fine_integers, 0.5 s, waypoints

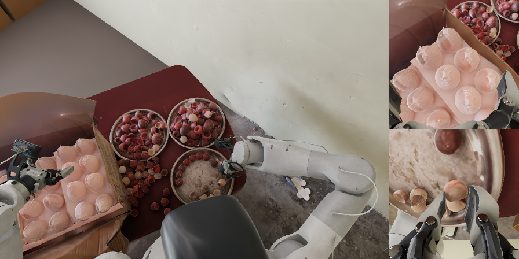R 352 -118 46, 1 32 -95, 9 -94 -32, 25. L 360 439 342, 75 -30 -58, -39 -92 -2, 126. Camera 43 17 1169, 42 -3 -91, -9 -100 -1
35231,-11766,4626,-28121,-1255,-314,2486,35950,43867,34161,26046,-5340,13400,12620

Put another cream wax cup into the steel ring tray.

35299,-11894,3905,-28215,-1247,-237,0,35950,43867,34162,26046,-5340,13400,12620
